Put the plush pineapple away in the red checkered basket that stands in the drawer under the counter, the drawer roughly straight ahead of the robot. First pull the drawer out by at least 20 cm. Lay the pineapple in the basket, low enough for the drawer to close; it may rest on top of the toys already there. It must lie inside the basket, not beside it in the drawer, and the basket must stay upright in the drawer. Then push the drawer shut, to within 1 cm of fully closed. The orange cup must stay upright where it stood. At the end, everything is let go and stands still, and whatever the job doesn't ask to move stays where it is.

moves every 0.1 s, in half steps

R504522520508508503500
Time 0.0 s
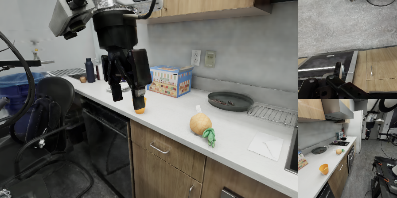C521 R491540330510599489442515580089e388454269

R509546540516516506500
R512560552523522507500
R518574560526526510491
R519578564529528511491
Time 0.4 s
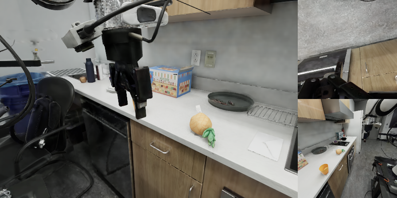C521 R492547337506600498449504586083e392453272

R519574562526528510493
R518574564526530510500
R518574566528530509495
R517570563526528510495
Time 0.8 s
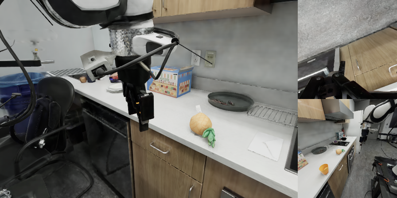C521 R494558346501599511460490591076e400451276

R519572562526530510492
R519572562526530510500
R518568560526528508500
R518572560526528508496
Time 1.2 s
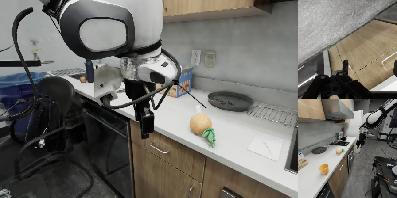C521 R496568355499597524475476594070e409450282

R521574561527528508500
R521572556526526508500
R524574555526526508495
R527576556526526508495
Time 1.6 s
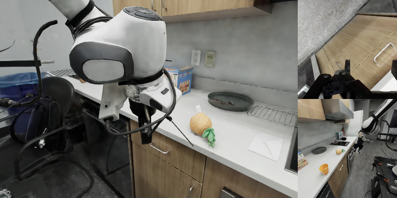C521 R497579364497592538490462592062e418450289

R529570555522524505500
R535570559522524505500
R537572564522524505500
R538570562522524505500
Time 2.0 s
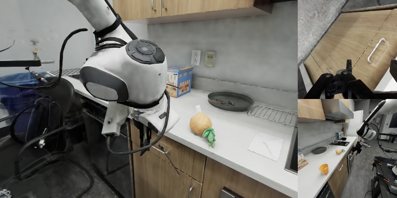C521 R498588372498586550504450586060e427452299

R541574563522524505491
R540578565522526505491
R536574565522524505494
R535574568525524506496
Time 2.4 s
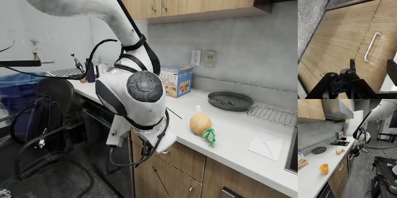C521 R501599381503580560517441579051e436458310

R535574570527524506500
R536570567527522506495
R538574566527524506495
R538572566527524508495
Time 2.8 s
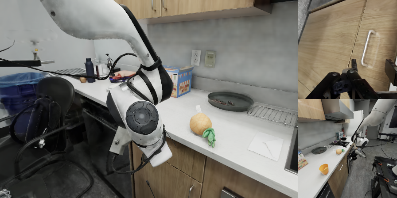C521 R504609390507572569529432568044e444465319

R537570563525524506495
R531552545517518503500
R529544540514514502500
R527534536514514502500
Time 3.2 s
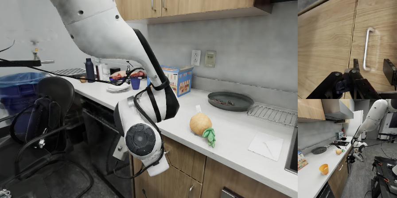C521 R506617396511566574537428559042e450472326

R526528534514514502500
R524526529513512501500
R519524524512510501500
R518522521509508500500
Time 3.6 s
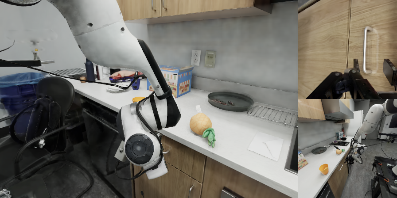C521 R507621400514562577542426553042e453476329

R517518519509508500500
R517516519508508499500
R517516519508508499500
R515514515506506499500
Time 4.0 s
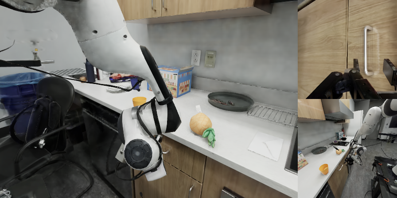C521 R508623402515560578544425549042e454479330

R514510511506504499500
R514506507504504498500
R513502505
R512500503
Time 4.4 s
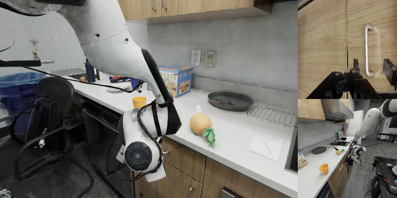C521 R508624403516560579545424548042e455480331

R511498504
R510500502
R507500501
hold
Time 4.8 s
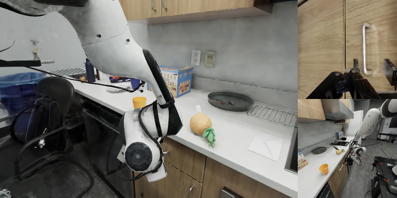C521 R510624403517559579544424547042e456480330

hold
hold
hold
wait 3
R494516525500500500485
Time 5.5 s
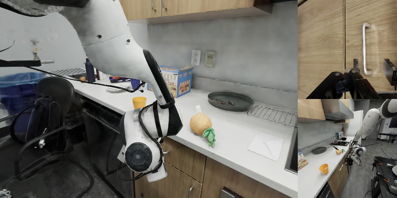C521 R510624403518558579544423547040e456481331

R489532549500500500485
R489538553500500500488
R493548558
R501552556
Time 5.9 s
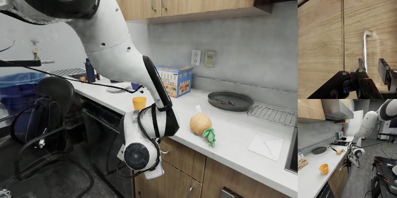C521 R508627410518557580545423545027e457484334

R510544548
R513538538
R510528522
R507520510494500501500
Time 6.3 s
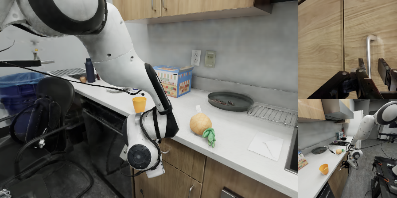C521 R509632416517556581544422545027e458490338

R503512503494500501500
R502508499494500501500
R501506497494500501474
R499506498494500501474
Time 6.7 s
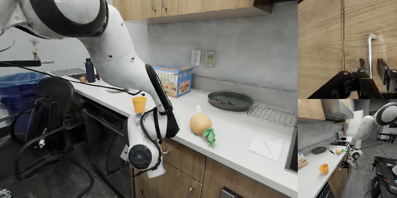C521 R510633416518557580544422545019e458491338

R497504499495500502477
R496504502496500502487
R498502501499500503493
R496502500499500503493
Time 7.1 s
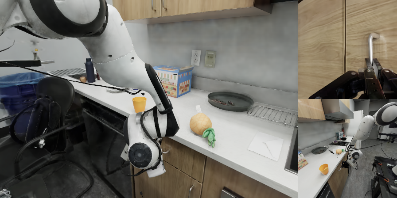C521 R510633416518558580544423546007e458491338

R496502500499500503493
hold
R496502500
R496502500
R496502500
R475502478496500506493
R455502457492500508493
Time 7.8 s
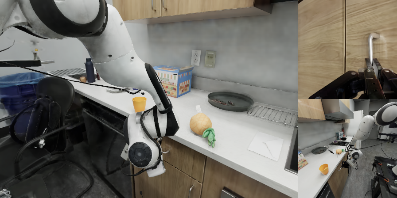C521 R510633416518558579544423546007e458491338

R433502433490500511493
R431502432490498511493
R416502415486498513493
R406502406485498515493
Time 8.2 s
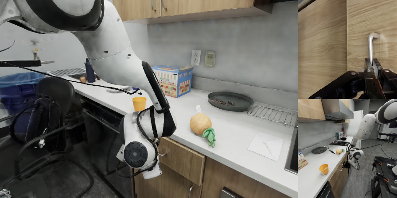C521 R505633411517561577547426549007e456488337

R397502397485498515493
R409502409487498515493
R406502406487498515493
R405502404485498515493
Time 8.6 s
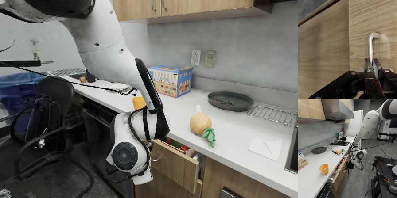C521 R497633402514566574550431552007e454483335

R399502401485496515493
R411502413487496515493
R407502408487496515493
R405502404487498515493
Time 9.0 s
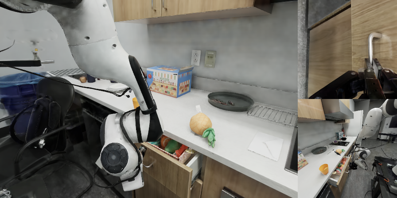C521 R490633395511570571553436555007e452479332

R399502401486498517493
R411502413487498515493
R412502415487498515493
R419502420489498514493
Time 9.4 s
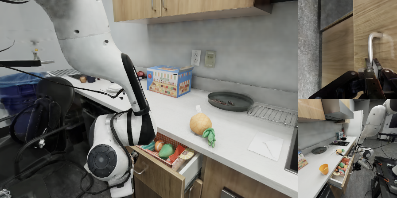C521 R480633385508574567556441558008e450475330

R423502425490496513493
R428500431490496511493
R435500437491498510493
R444500448493498510493
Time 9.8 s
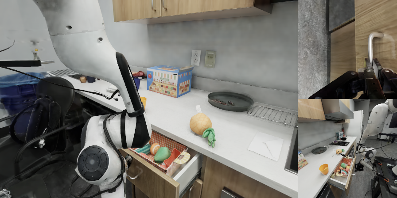C521 R475633379505576565558445560008e448473328

R448500453493498510493
R453500458495498509493
R453500459494498507493
R453500458494498507493
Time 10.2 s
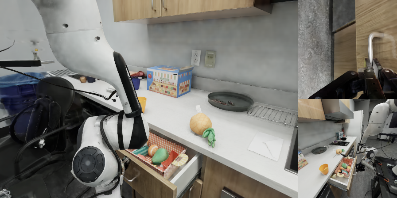C521 R473633377504577564559446561008e448472328

R453500458494498507493
R453500458494498507493
R457500462494498507493
R460500465494498507493
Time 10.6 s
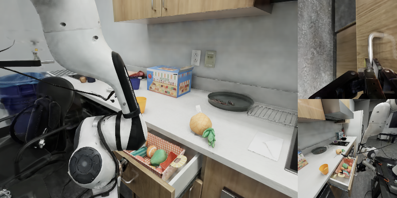C521 R471633375503577563559447561008e447471327

R465500470496498506493
R465500472496498506493
R468500473496498506493
R468500473496498506493
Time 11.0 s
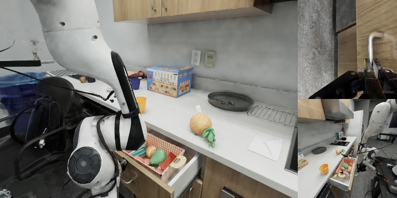C521 R470633374503578563559448562008e447471327

R469500474498498505493
R473500479
R481500487
R489500494
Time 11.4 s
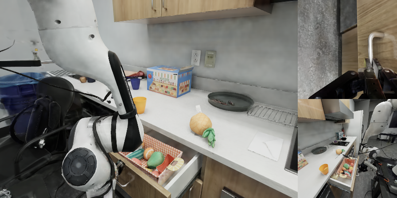C521 R467633371502579561560450563008e446470326

R494500501
R497500503
R498500505
R498500505
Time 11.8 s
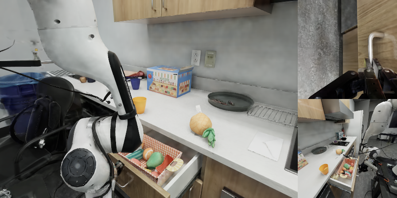C521 R467633371501579561560450563008e446470326

R498500505
R498500505
R500500504
R501500506
R501500506
R501500506
R501500506502498499518
R501500506502498499518
R501500506502498499517
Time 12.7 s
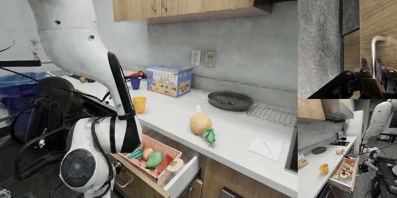C521 R465634371500579561560451563017e447470326

R512498503501502497508
R521494502
R523492503
R523492503
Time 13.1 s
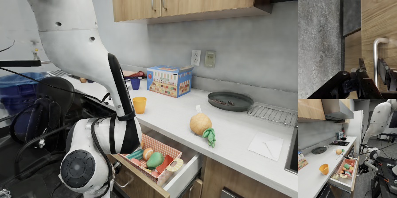C521 R465634371499579562560451564026e447470326

R521492502
R513494501
R505494502
R501496502
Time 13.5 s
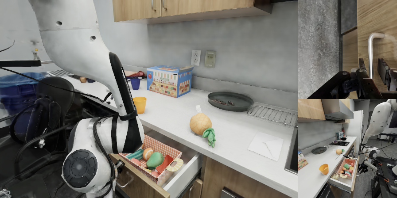C521 R467634371500579562560450563026e447470326

R498458481498502501500
R496420460494504501500
R494378457486510504500
R492346462481514506500
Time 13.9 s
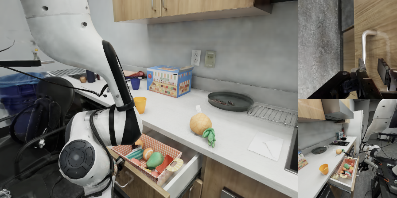C521 R468629369502580560561452563026e443466322

R498328481477518508500
R504322494475520507500
R535346509474520505500
R562370521474522505500e415464417
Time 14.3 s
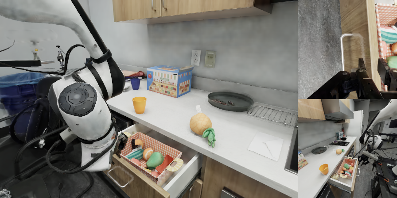C521 R472604369503587550568462562026e425453305

R579404526474522505540
R590432530476522506540
R596450534476520506540
R577470525485516505540
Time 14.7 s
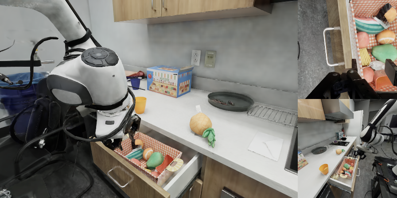C521 R482592373505591541573469561051e420451299

R578478527486516504540
R574484528485514506533
R580486537484512509524
R560496530487510510515
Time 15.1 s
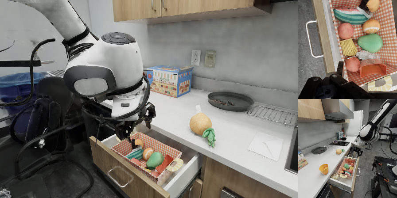C521 R494586377508593535577472557086e423451299

R562498531487510510506
R567498532485510511500
R578492538483510510500
R562498531487508510500
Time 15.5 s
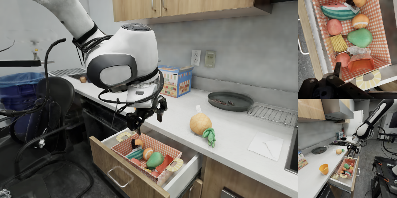C521 R503583381507595530580476555089e427453302

R567498532486508508500
R571500532484510509500
R580494537481510511500
R563500529484508509500
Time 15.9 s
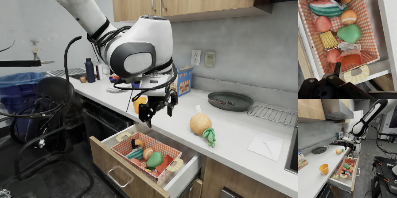C521 R512579386506596526583481552089e431455305

R569502533484508507500
R574506533482510508500
R583504540480510509500
R566508534484508507500
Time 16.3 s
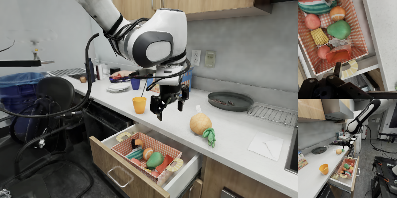C521 R522575390505598520586485549089e437458309

R571512536484508507500
R575516537481510506500
R586514541479510507500
R568516535483508505500
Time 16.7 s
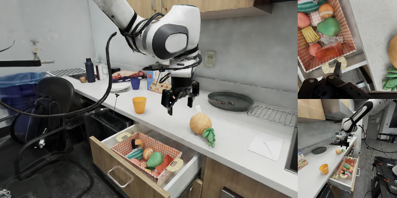C521 R532573394504599516588489546089e443462315

R574520537483508505500
R578524538481508506500
R583524540479510507500
R573526536482508504500
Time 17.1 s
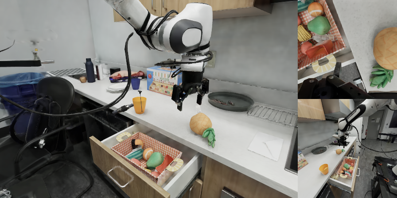C521 R542572398502599511590493543089e449469321

R567528534482506504500
R559530529484506503500
R553528525485506505500
R547526521486506504500
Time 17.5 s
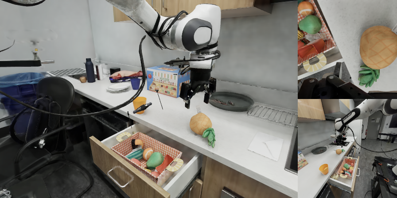C521 R549572402501600507591496541089e455477327

R540526517486504502500
R535526515487504501500
R529526511488504503500
R526526510488504503500
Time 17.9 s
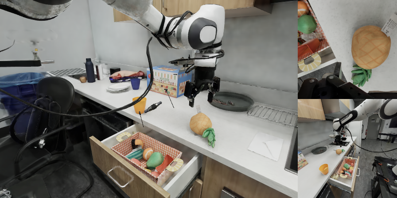C521 R553572404501600505592497540089e458482330

R526526508488504503500
R525528506488504503500
R519528504490504502500
R515528500490504502500
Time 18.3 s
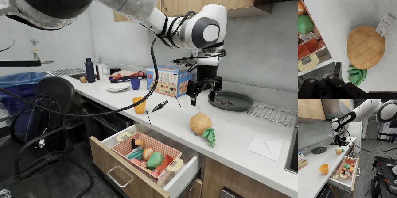C521 R556572406501600503592498539089e460486331

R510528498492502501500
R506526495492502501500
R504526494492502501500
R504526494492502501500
